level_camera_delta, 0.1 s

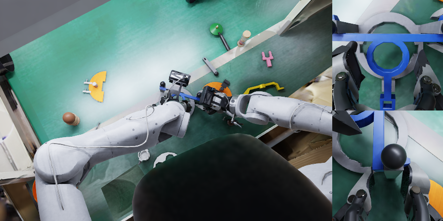R 131 1001 241, -78 57 25, 30 -1 95, 39. L 45 950 231, 13 87 48, 96 2 -29, 74. Camera 1037, 0 98 19, 100 0 0

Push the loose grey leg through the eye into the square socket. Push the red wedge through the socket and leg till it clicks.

R522478500501496498501 L487473481499504501501
